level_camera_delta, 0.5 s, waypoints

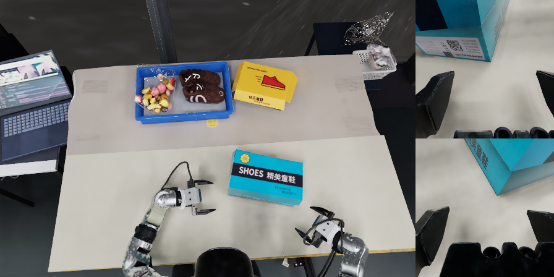R 302 1013 183, -58 57 59, 60 -19 78, 83. L -4 1016 259, 91 39 16, 9 20 -98, 82. Camera 1063, -1 91 42, 100 2 0

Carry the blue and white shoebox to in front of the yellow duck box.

R500500499500500501501 L498500498499500500501
